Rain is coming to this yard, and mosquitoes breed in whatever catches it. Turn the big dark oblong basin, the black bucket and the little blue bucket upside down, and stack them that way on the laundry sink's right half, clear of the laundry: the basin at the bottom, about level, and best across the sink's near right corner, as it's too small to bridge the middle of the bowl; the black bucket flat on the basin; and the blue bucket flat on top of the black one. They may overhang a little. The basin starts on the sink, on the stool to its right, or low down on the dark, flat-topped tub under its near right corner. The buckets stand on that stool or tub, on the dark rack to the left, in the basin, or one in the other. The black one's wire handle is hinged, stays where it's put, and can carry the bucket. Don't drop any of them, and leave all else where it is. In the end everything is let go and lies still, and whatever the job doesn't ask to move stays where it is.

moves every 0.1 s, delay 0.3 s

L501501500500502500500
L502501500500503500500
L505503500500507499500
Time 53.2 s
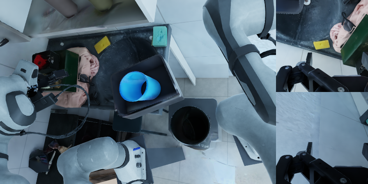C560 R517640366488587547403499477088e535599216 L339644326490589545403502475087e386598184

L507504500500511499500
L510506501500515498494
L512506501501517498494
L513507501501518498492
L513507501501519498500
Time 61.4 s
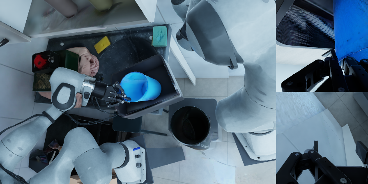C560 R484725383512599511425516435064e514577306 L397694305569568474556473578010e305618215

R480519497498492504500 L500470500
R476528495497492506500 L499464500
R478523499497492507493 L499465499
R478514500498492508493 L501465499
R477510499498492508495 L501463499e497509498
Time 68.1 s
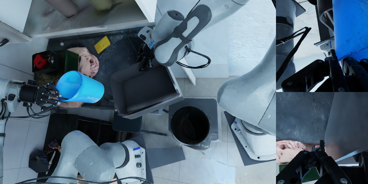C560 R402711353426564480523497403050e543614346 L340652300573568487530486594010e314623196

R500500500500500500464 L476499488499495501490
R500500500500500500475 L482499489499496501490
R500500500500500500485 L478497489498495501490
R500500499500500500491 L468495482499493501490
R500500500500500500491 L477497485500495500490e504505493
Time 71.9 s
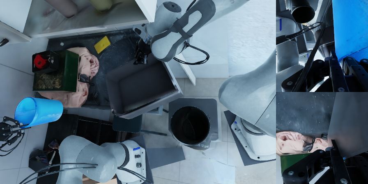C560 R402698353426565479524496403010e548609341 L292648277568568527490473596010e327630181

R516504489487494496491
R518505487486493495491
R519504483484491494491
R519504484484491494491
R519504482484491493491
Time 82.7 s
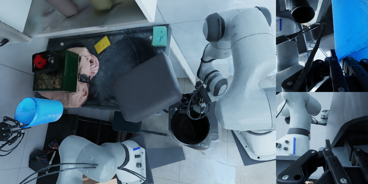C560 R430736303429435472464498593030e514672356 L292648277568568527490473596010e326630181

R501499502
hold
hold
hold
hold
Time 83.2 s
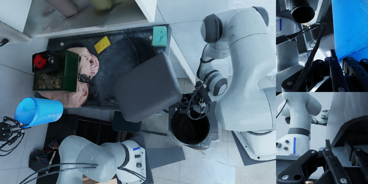C560 R430735303429435471464498593030e512671356 L292648277568568527490473596010e326630181

hold
R501500497
R503501495
R507502489
R510503485
R515503481500498498500e492498499
R518503479501495496500e490492500
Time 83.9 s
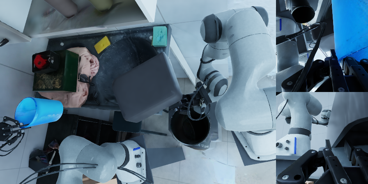C560 R431736301429436471464497593030e511671356 L292648277568568527490473596010e326630181

R521501480502492493500
R521499482502491491500
R524497486503489488500
R525495487503487487500
R523493488503486487500
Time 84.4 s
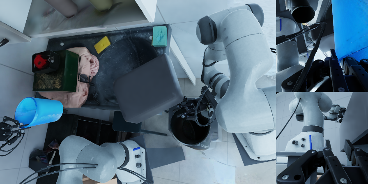C560 R440737290426444463455500589030e508665356 L292648277568568527490473596010e326630181

R522492486502486487500
R522491485502486487500
R522488487503486488500
R521485489503485488500
R520485488503485487500
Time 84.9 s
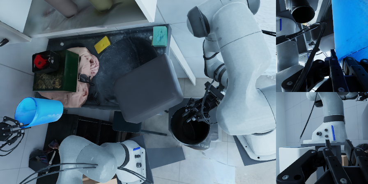C560 R453734283427464442435510576030e503644355 L292648277568568527490473596010e326630181

R518483487503485488500
R517480487503485488500
R515478488504485488505
R513476488505485489505
R508474487507485490500
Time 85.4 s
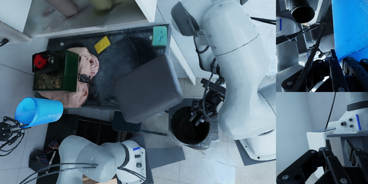C560 R462726277440482422421523556030e496619344 L292648277568568527490473596010e326630181

R505474487508485490500
R500472487510485491500
R497471487511486492500
R491473486513488494500
R488475485514489495500
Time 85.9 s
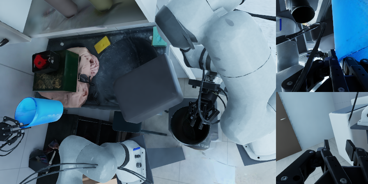C560 R465712270462503408413532537035e496592321 L292648277568568527490473596010e326630181

R483479485516491496500
R480482485517492498500
R479485485518493499505
R478488485518494499505
R477491485519496499500
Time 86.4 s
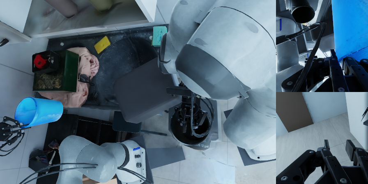C560 R458699263482531407408529528035e511574288 L292648277568568527490473596010e326630181

R478493485519497500500
R480496486520498501500
R481498486520499500500
R482500486519499500500
R482501486519499500500
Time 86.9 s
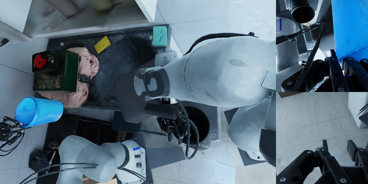C560 R446693255489561421406519528040e530573264 L292648277568568527490473596010e326630181

R484503487519500500500
R486504487520501500500
R489506487520502500500
R489506488520502499500
R492509488520503499500
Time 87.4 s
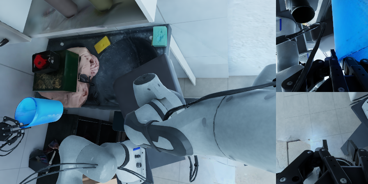C560 R438694247490584447405508531040e542577253 L292648277568568527490473596010e326630181

R493511488520503499500e503510478
R496515489520504499505
R497516490520505498505
R500520491519506497500
R502524491519507497500
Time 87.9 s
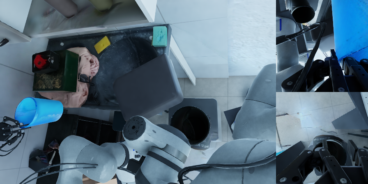C560 R435699240490598481407498536041e546582244 L292648277568568527490473596010e326630181

R504530493517508498500
R505532494516508498500
R503523497510505498500
R502523498508505498500
R506528499508506498500
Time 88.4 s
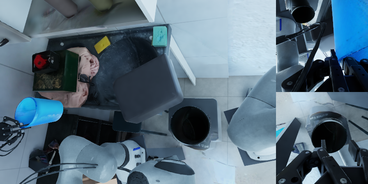C560 R438713236495599513411490545045e543588231 L292648277568568527490473596010e326630181

R508534499510506498500
R505532499509506499500
R506533499506506498500
R506535501506506498500
R502523500504504499500
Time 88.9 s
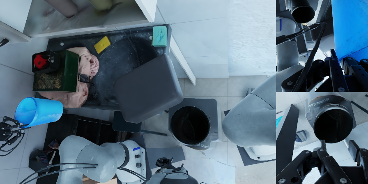C560 R442727235501596529416485552045e537596220 L292648277568568527490473596010e326630181

R503523501503503499500
R506528502502504498500
R506536505504505498500
R501526502503503499500e492524483
R503524501502503499500
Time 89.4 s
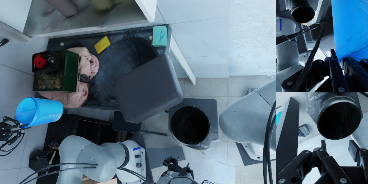C560 R446741237508593536420485558045e533606211 L292648277568568527490473596010e326630181

R506528503501504499500
R506536508503505498500
R501526505502503499500
R501524503501503499500
R505527504501503499500
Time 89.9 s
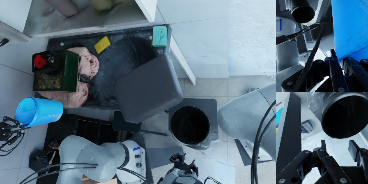C560 R449757241513590541424483562045e527617204 L292648277568568527490473596010e326630181

R506536510502504499500
R501526506
R502523505500502499500
R505526507501503498500
R506536513502504498500
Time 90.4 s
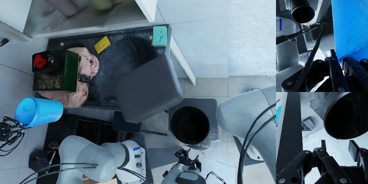C560 R451771245517589543427482566045e521629199 L292648277568568527490473596010e326630181

R500526508
R502522506500502500500e493520497
R505523508501503499500e493521497
R506529514502502499500
R502523509501502499500
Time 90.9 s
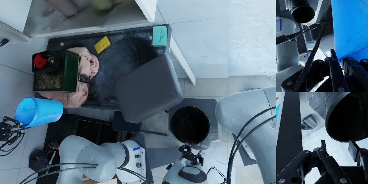C560 R454783250521587544430482569045e515640197 L292648277568568527490473596010e326630181

R501515503
R502512504500502499500
R502514506
R501512504
R501509501500501500500e501510500
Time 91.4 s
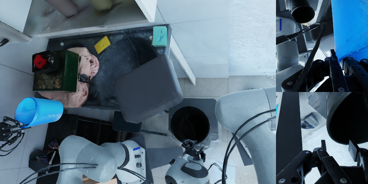C560 R456793256524586545432482571045e512649196 L292648277568568527490473596010e326630181

R501507501e502509500
R500507502
R501506501
R501506501500501500500
R500506501
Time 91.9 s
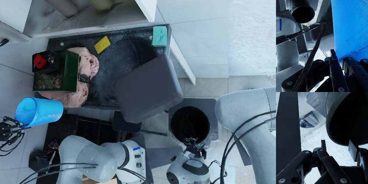C560 R457797259525585547433480572045e511654196 L292648277568568527490473596010e326630181

R500505499
R500503497
R500501497
R500501498
R500501498
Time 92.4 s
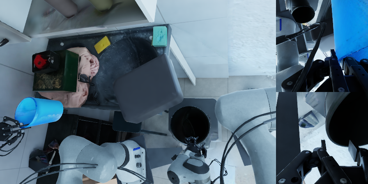C560 R458799260525585547433480572045e511656196 L292648277568568527490473596010e326630181

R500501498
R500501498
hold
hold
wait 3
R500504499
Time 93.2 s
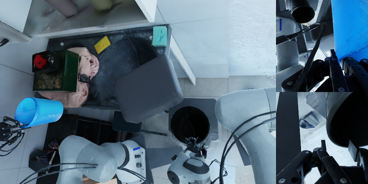C560 R458799260525585546434480572045e510656196 L292648277568568527490473596010e326630181

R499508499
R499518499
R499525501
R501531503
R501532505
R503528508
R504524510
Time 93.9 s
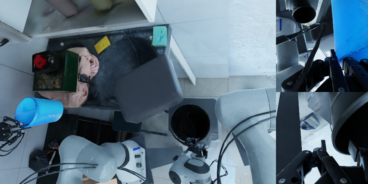C560 R458808259525585546433481572045e508662197 L292648277568568527490473596010e326630181

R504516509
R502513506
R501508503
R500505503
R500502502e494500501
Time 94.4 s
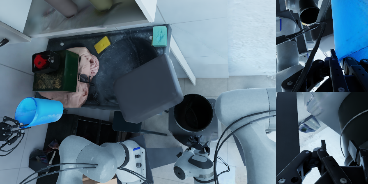C560 R460819263525585546434480572045e506671199 L292648277568568527490473596010e326630181

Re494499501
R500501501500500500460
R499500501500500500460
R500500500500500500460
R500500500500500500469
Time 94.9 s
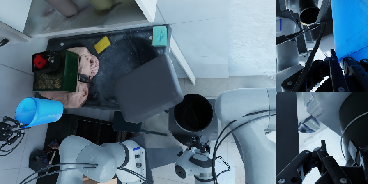C560 R460820264525585546434481572042e504672199 L292648277568568527490473596010e326630181

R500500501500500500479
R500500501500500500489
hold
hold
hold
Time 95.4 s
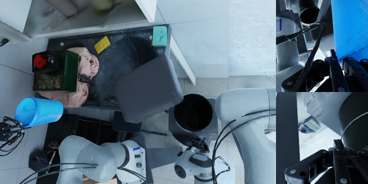C560 R460820264525585546434481572000e504671199 L292648277568568527490473596010e326630181

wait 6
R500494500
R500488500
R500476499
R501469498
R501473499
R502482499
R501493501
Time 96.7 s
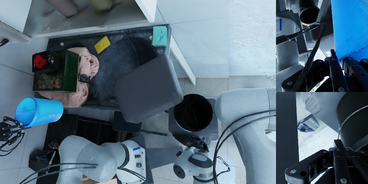C560 R460812264525585546434480572000e505667198 L292648277568568527490473596010e326630181

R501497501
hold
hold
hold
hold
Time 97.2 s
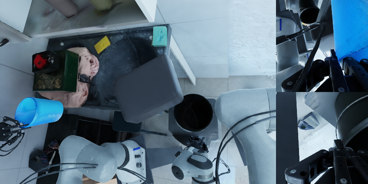C560 R460807264525585546434480572000e506662197 L292648277568568527490473596010e326630181

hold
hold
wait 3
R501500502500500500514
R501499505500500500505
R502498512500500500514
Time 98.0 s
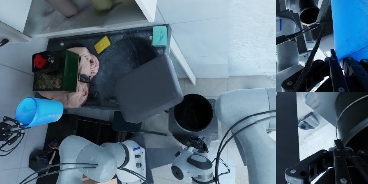C560 R460807264525585546434481572000e506661197 L292648277568568527490473596010e326630181

R504497517500500500506
R505496521500500500526
R505495522499500500517
R505499519499500500526
R504503516499500501517e500508501
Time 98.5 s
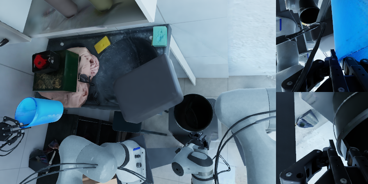C560 R462806271526584547434480572018e505662198 L292648277568568527490473596010e326630181

R502510509500499501509e503514501
R502514507
R502519505
R501520507
R502521509
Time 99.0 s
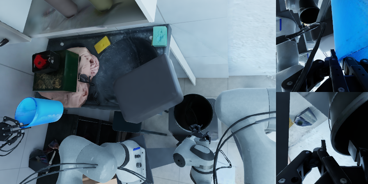C560 R464808278526585547433481572046e502665199 L292648277568568527490473596010e326630181

R503521510
R503517509
R502514507
R501509504
R500505502
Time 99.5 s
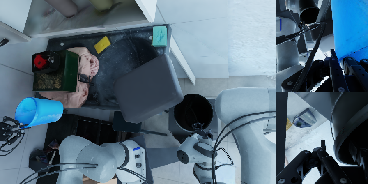C560 R467817282526585547434480572046e501673200 L292648277568568527490473596010e326630181

R499502501
R499502501
R499502501500500500460
R499501501500500500460
R499501500500500500460
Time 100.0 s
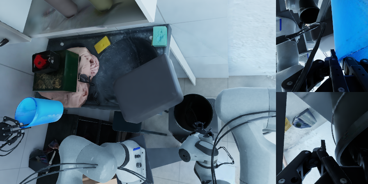C560 R467820283525585547434480572046e501675201 L292648277568568527490473596010e326630181

R500500500500500500468
R500500500500500500478
R500500500500500500486
R500500500500500500487
R500500500500500500487
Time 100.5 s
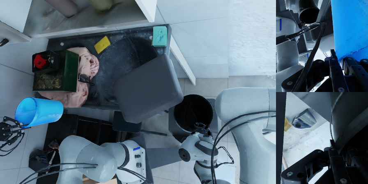C560 R467820283525585547433480572013e500676202 L292648277568568527490473596010e326630181

R500500500500500500487
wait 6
R500494500
R500489500
R500475500
R500466500
R501469501
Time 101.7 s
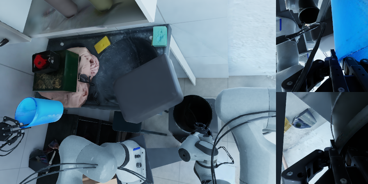C560 R467819283525585546434481572013e501674201 L292648277568568527490473596010e326630181

R501479501
R500491503
R500495503
R500496502
R500496502
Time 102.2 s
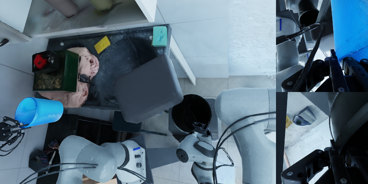C560 R467808283525585546434481572013e502666199 L292648277568568527490473596010e326630181

R500496502
R500497501
R499497501
R499499500
hold
hold
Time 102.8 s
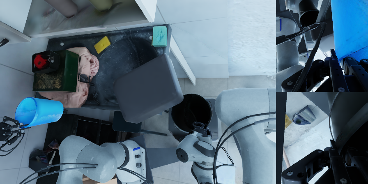C560 R467808283525585546433481572013e502665199 L292648277568568527490473596010e326630181

hold
R503496499500501499490
R506491497
R511480493501502496490
R514472491502502494490
R519460489504503491490
R521453488504503489490e525467495
